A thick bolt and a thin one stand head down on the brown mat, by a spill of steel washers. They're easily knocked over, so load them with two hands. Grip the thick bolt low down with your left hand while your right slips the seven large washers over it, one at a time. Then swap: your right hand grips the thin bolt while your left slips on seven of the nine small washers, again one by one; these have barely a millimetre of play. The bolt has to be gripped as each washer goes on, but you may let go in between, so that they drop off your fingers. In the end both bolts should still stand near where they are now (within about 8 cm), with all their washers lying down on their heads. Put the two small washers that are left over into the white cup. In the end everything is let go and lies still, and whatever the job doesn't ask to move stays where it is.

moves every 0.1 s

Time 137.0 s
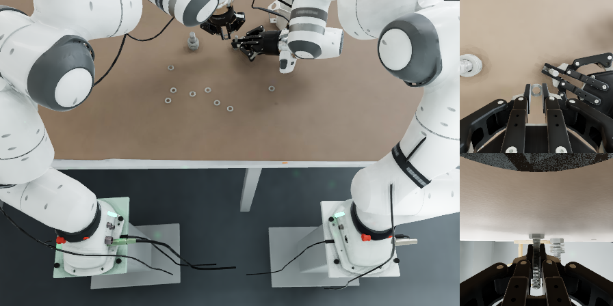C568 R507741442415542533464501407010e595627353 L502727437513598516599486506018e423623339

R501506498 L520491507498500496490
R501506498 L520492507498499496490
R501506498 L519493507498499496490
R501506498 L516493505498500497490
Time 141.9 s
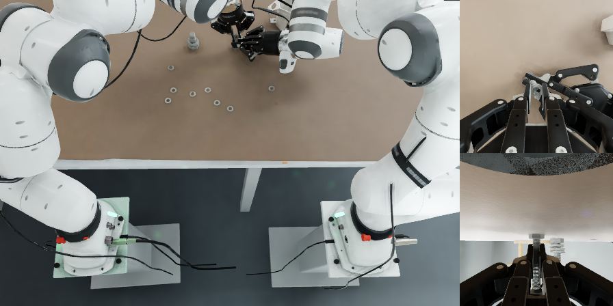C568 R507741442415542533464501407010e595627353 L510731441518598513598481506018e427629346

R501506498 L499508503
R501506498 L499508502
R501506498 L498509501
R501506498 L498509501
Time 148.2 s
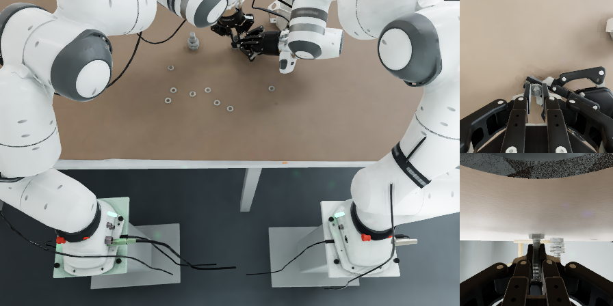C568 R507741442415541533464501407010e595627353 L510735442517598514598482506018e427629347

R501506499 L501497501
R501506499 L501497501
R501506499 L501497501
R501506499 L501497501
R501506499 L501497501
R501506499 L501497501
R501506498 L501498501
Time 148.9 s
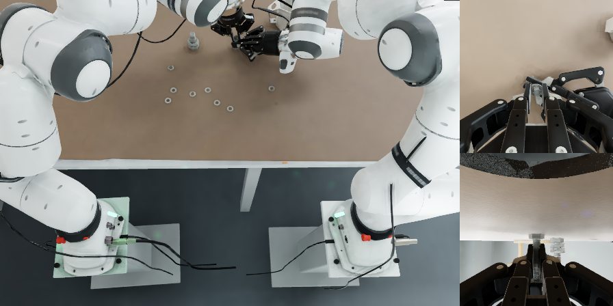C568 R507741442415541533464501407010e595627353 L510734442517598514598482505018e427629347

R501506498 L501498501
R501506498
R501506498 L501499501501499500514
R501506498 L501499501501499500513
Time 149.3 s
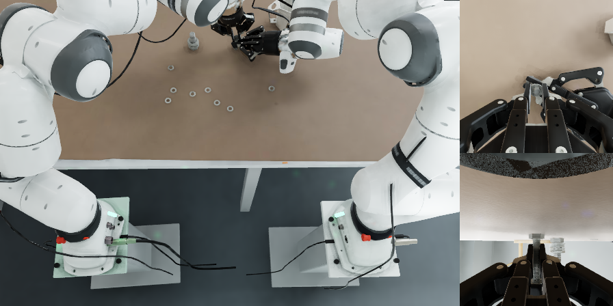C568 R507741442415541533464501407010e595627353 L510734442517598514598482506022e427629347

R501506498 L500499501500500500513
R500506498 L499500500500500500505
R500506498 L496500499500500501511
R501506498 L496497498499500501511
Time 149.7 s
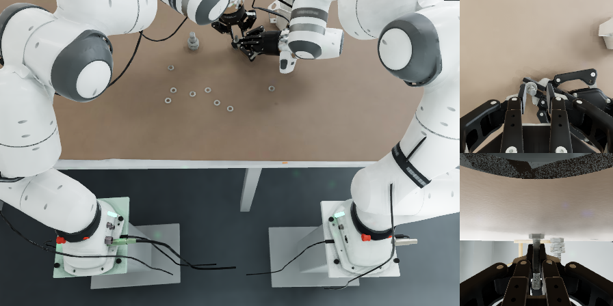C568 R507741442415541533464501407010e595627353 L511732443518597515598481506036e427629347

R501506498 L496486497499500501511
R500506498 L496474497
R500506498 L489473483498500502500
R501506498 L481475468496500504500
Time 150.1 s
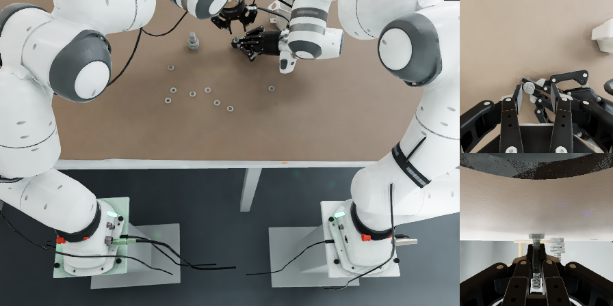C568 R507741442415541533464501407010e595627353 L511727443517597515598482506042e427628346

R501506498 L475487455495500505500
R500506498 L471499446494500505500
R500506498 L468508443494500505500
R501506498 L467512441494500505500
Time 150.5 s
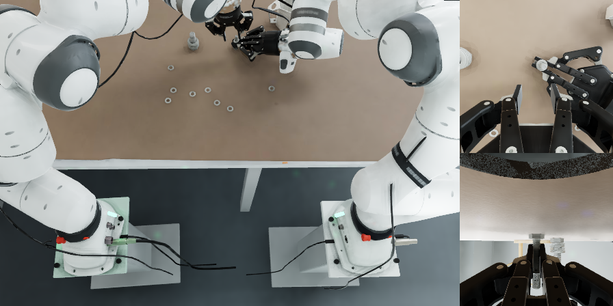C568 R507741442415541533464501407010e595627353 L506726433512599511599487507042e424624340

R501506498 L467513441494500505500
R500506498 L468512442494500505500
R500506498 L468511441494500505500
R501506498 L468511441494500505500
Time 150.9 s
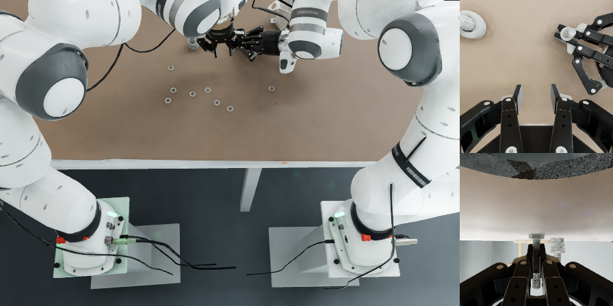C568 R507741442415541533464501407010e595627353 L499731421506600507600493507042e421620333

R501506498 L469510443494499505500
R500506498 L470510444494499505500
R500506498 L471511445494499505500
R501506498 L477508456495500503500
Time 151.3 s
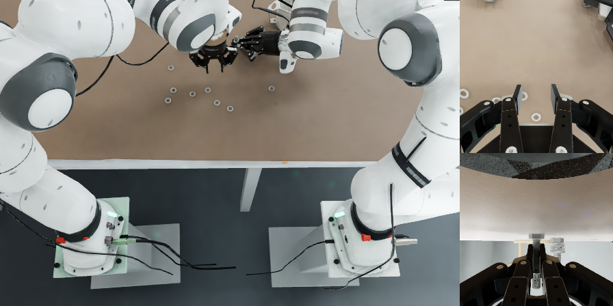C568 R507741442415541533464501407010e595627353 L493734409501600503600499507042e419617328

R501506498 L481511464496500502500
R500506498 L484514470497499501500
R500506498 L488519476
R501506498 L492521480
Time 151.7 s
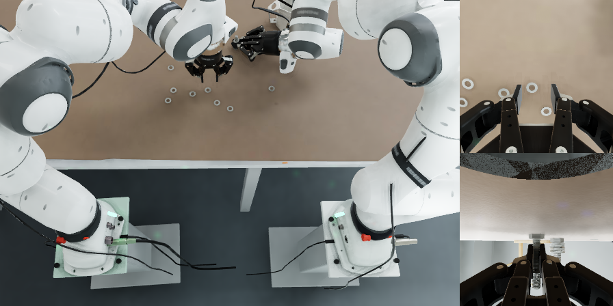C568 R507741442415541533464501407010e595627353 L489738404499600500600501508042e418616326

R501506498 L495518484
R500506498 L496517487
R500506498 L498516489
R501506498 L499514490
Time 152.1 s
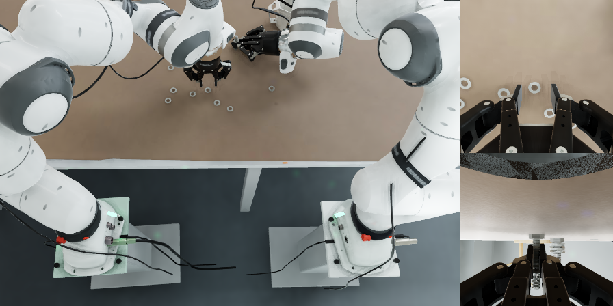C568 R507741442415541533464501407010e595627353 L488742402499600500600501508042e418617327

R501506498 L499515491
R500506498 L499515492
R501506498 L499513492
R501506498 L498512492
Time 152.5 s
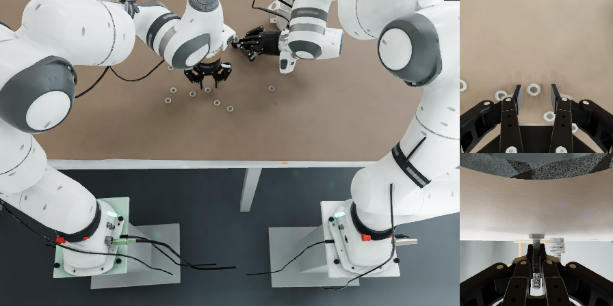C568 R507741442415541533464501407010e595627353 L488744402499600500600501508042e419617328

R500506498 L498512492
R500506498 L498511492
R501506498 L498511492
R501506498 L498511492
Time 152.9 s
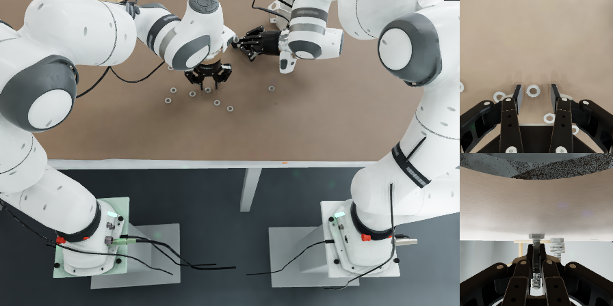C568 R507741442415541533464501407010e595627353 L489745402499600500600501508042e419617328

R501506498 L497511493
R501506498 L497509493
R501506498 L497508493
R500506498 L497507493
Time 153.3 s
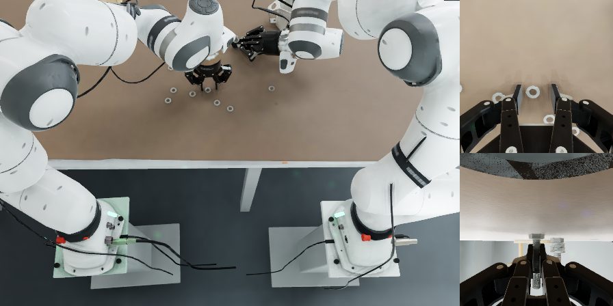C568 R507741442415541533464501407010e595627353 L489746402500600500600500508042e419618329

R500506498 L497507493
R501506498 L497507493
R501506498 L497506494
R501506498 L498504495
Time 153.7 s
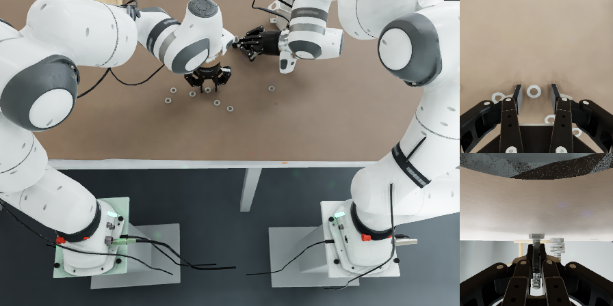C568 R507741442415541533464501407010e595627353 L488747401500600500600500508042e419618329

R500506498 L498502496
R501506498 L498502496
R501506498 L498502497
R501506498 L497502497
R501506498 L497502497
R501506498 L497502497
R501506498 L497502497
R501506498 L497502497
R501506498 L497502497
R501506498 L497502497
R501506498 L497501497
R501506498 L497500497
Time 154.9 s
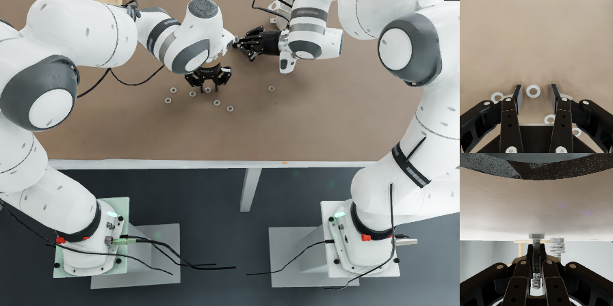C568 R507741442415541533464501407010e595627353 L489747401500600500600500508042e419617329

R501506498 L497499497500500500460
R501506498 L497499497500500500460
R501506498 L497499497499500500460
R501506498 L497498496499500500476
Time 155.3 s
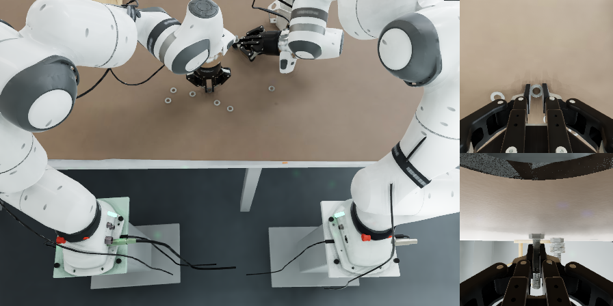C568 R507741442415541533464501407010e595627353 L489747401500600501600500508018e419617328

R501506498 L496498496499500500481
R501506498 L496498496499500500481
R501506498 L496494496499500500481
R501506498 L496491496
R501506498 L496481498
R501506498 L497471500
R501506498 L503463512500500499490
R501506498 L508458523502500497490
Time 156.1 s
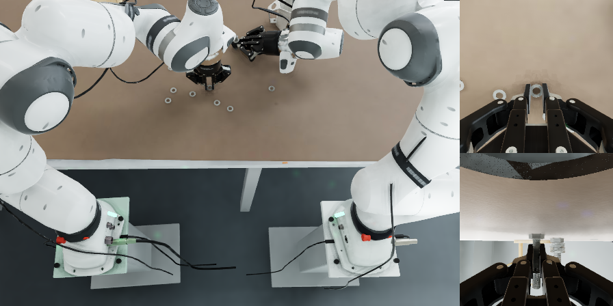C568 R507741442415541533464501407010e595627353 L489743402501600502600499508018e418617327

R501506498 L514460534502500495490
R501506498 L516466540502501495490
R501506498 L516474539501501495490
R501506498 L518479542501502495490
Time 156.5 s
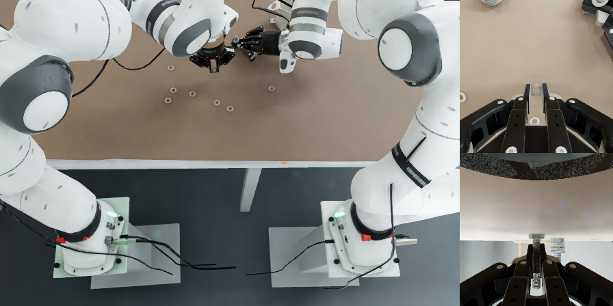C568 R507741442415541533464501407010e595627353 L493734412506600508599494509018e418617328

R501506498 L521482544501502495490
R501506498 L521485544501502495490
R501506498 L522485547501503494490
R501506498 L522485548502503494490
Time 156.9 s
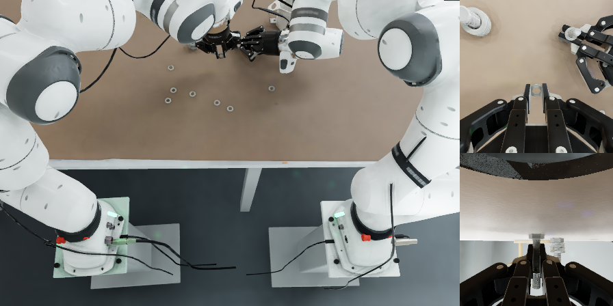C568 R507741442415541533464501407010e595627353 L499730423510599511599489509018e420619332

R501506498 L520485545502503494490
R501506498 L519486541501502495490
R501506498 L518488536501502495490
R501506498 L516489532501503496490
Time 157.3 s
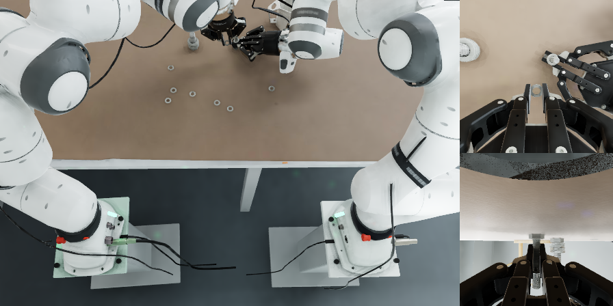C568 R507741442415541533464501407010e595627353 L503727432514598514598485509018e422622337

R501506498 L512492525500503497490
R501506498 L511494522500503497490
R501506498 L510495519500503498490
R501506498 L510495518499503498490
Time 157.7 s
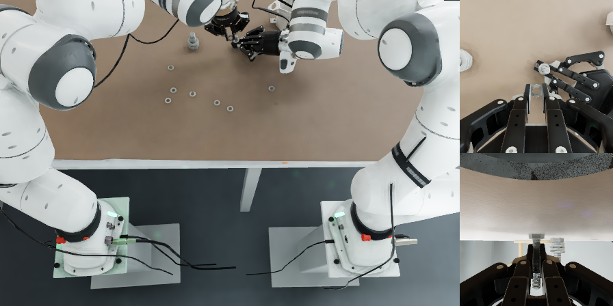C568 R507741442415541533464501407010e595627353 L506727436515598515598483508018e423624340

R501506498 L510495518499503498490
R501506498 L508495516499503499490
R501506498 L509496515
R501506498 L509496514
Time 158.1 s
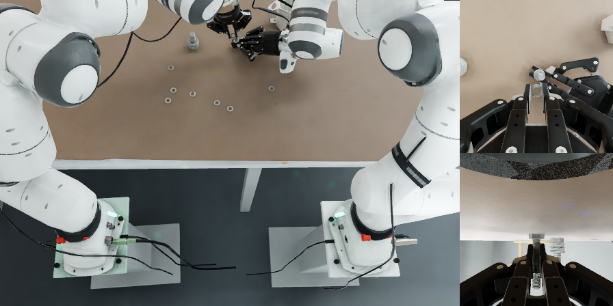C568 R507741442415541533464501407010e595627353 L508727439516597515598482508018e424625342

R501506498 L508496512
R501506498 L506495510
R501506498 L505495508
R501506498 L504494506499503500490
